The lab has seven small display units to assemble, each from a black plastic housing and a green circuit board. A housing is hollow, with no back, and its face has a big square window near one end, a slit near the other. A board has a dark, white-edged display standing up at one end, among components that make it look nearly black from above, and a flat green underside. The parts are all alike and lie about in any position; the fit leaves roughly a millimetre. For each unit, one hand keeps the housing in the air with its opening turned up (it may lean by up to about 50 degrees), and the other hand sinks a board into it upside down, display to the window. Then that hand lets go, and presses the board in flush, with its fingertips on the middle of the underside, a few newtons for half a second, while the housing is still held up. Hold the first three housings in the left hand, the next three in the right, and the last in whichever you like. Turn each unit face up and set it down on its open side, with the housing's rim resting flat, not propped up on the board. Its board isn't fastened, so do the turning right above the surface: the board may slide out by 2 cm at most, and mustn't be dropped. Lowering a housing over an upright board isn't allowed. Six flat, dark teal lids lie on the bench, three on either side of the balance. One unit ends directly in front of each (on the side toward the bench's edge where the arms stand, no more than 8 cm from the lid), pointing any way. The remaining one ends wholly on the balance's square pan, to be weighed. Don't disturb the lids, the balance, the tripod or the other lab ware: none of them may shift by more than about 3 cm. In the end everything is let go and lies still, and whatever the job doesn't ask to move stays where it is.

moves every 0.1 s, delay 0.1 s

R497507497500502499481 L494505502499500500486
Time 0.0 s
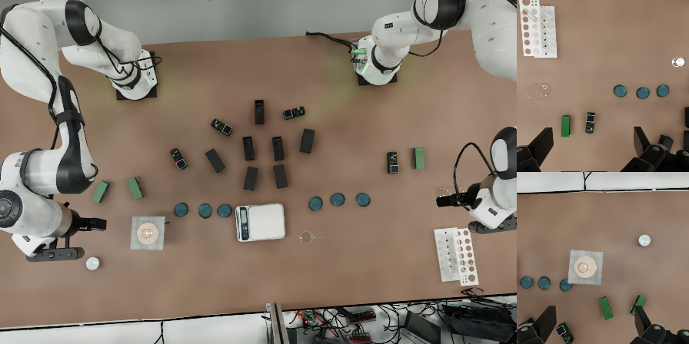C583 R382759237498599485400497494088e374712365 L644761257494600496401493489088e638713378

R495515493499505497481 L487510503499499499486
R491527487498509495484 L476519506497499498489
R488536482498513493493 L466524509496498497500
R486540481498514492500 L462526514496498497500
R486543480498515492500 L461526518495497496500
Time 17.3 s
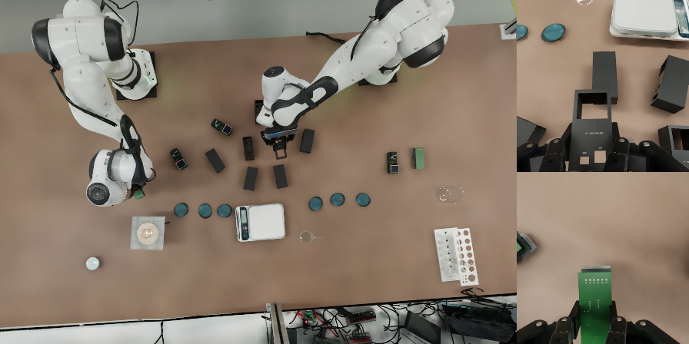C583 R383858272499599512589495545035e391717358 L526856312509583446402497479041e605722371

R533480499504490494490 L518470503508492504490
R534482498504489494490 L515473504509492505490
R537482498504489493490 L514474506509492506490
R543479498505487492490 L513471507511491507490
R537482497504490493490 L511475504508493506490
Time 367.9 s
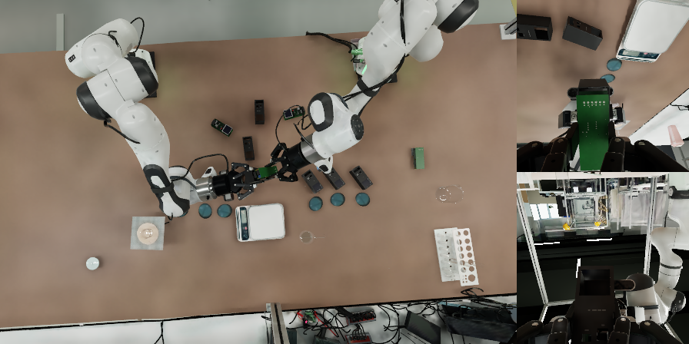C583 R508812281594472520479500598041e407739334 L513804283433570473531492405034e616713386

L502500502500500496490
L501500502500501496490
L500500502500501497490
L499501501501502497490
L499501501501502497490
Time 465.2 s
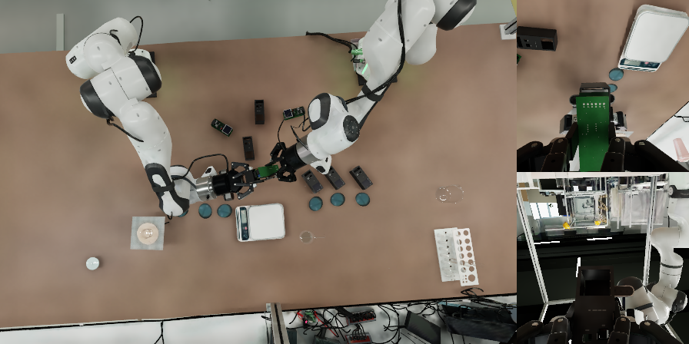C583 R507812281594471520479500598041e409740335 L513804283440576476529493405035e614713387

L499503498502502498490
L499503498501502499490
L499503498501502499490
L499503498
L499503498
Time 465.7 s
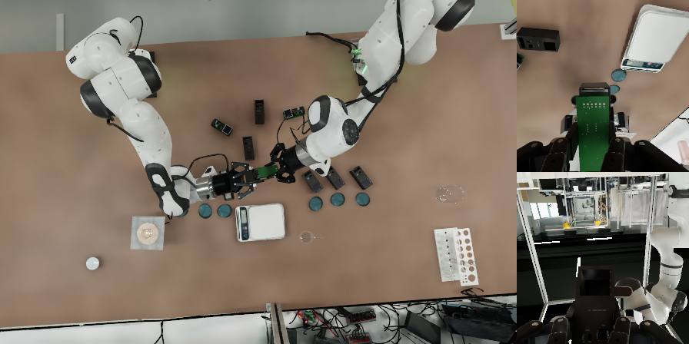C583 R507812281594471520479500598041e409740335 L512805283440577479528495404035e614713387

L500502498
L500502499
hold
hold
hold
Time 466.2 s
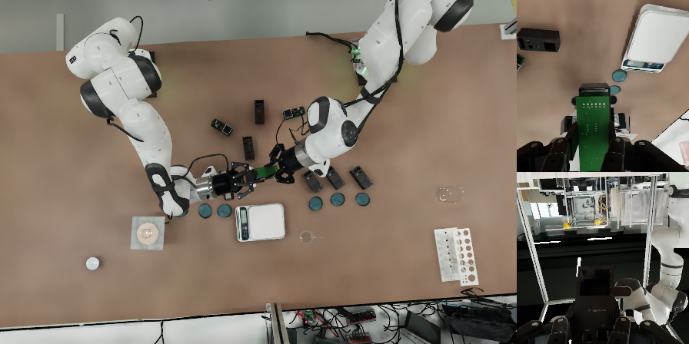C583 R507812281594471520479500598041e409740335 L512805283440577479527495404035e613713386

hold
L501501499501501500490
L501501499502502500490
L501502499503503501490
L500502498503503501490
L500502498502503501490
L500502498502502500490
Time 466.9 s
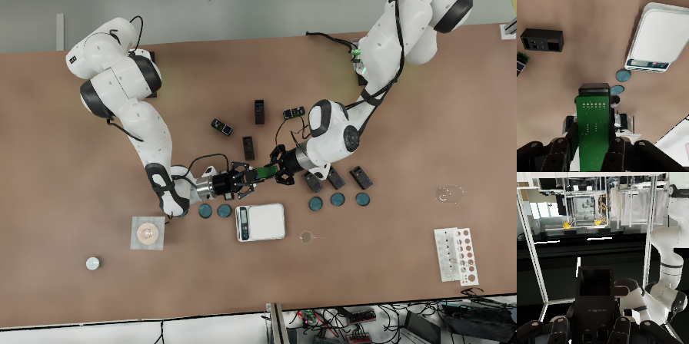C583 R508812281593471520479500598041e409740335 L512805283439577484524498403035e612714385

L500502498502502500490
L500502498503502501490
L500502498503503501490
L499502498503503501490
L499502498
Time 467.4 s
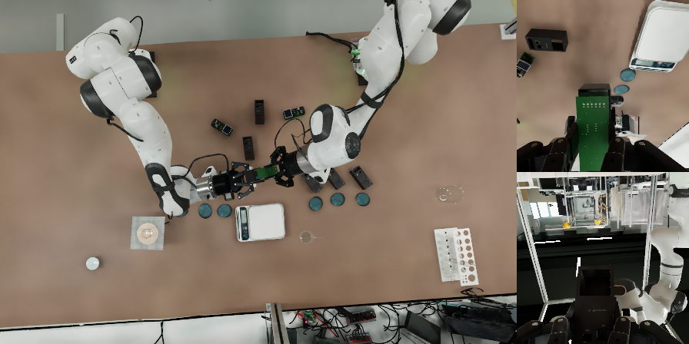C583 R508811281593471520479500598041e409740335 L512806282437577488521502402035e611714384

L499502498
L498503498
L498503498
L498503498
L498502498
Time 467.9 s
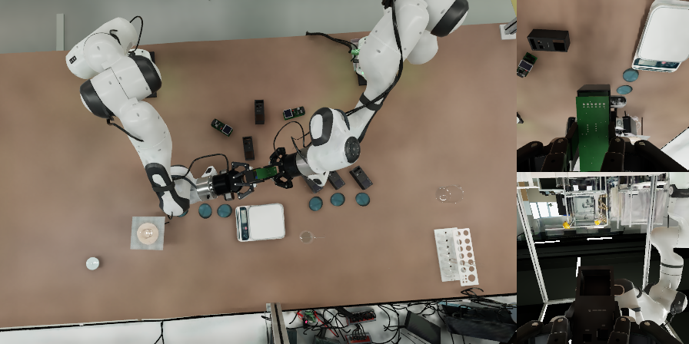C583 R508811281593471520479500598041e409740335 L511807282437577490519504402035e610715383

L498502498
L498502498
L499502498
L499501499
hold
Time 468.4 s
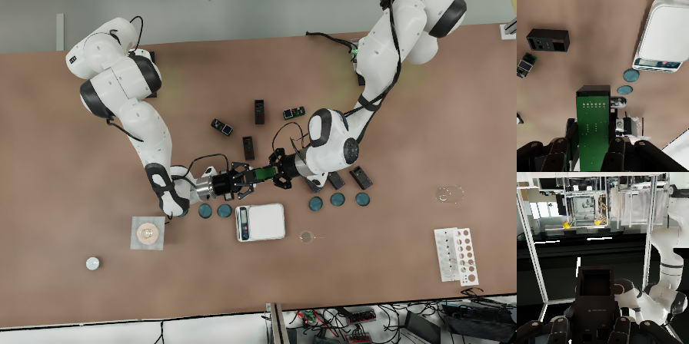C583 R508811281593471520479500598041e409740335 L510807282437577491519504402035e609715383

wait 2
L500500499
L499500499
L499501498
L498502498
L498502498
L498501498
L499501498499499500527
L499500498499499500527
L499500498499499500527
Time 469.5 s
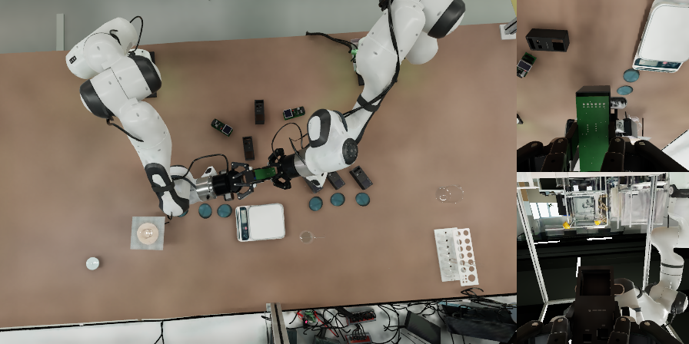C583 R507811281593471520479500598041e409740335 L510808282437577491519504402038e608716382

L501500497499499500521
L503499495499499500512
L504498495
L503498496
L503499497
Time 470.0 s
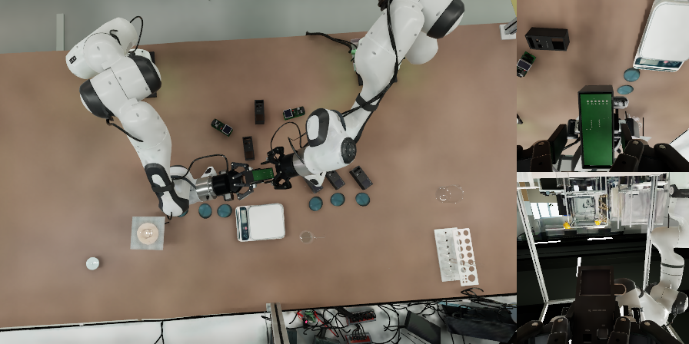C583 R507811281594471520479500598041e409740335 L509808282437577490519504402062e608716382

L503499498
L503499498
L502499499
hold
hold
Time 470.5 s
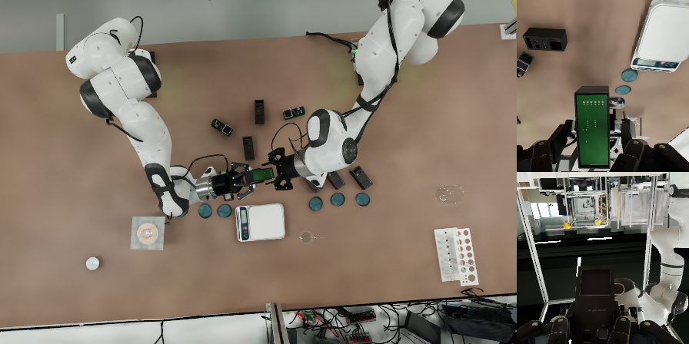C583 R507811281594471520479500598041e409740335 L510808281437577490520503402062e608716382

L502497502
L504494502
L509489504500500499460
L513484506500500499460
L513483508500500498460
L513485510500500497460
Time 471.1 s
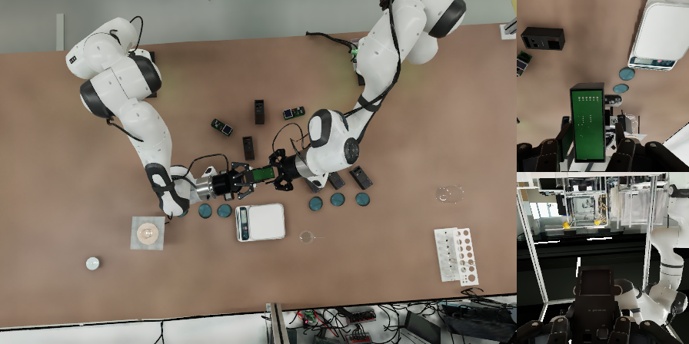C583 R508811281593471520479500598041e409740335 L511806280437577488520502402046e609715383

L511492512501500497460
L509497513502500497468
L508501514503500498478
L507502513503500498487
L507502513503500498500
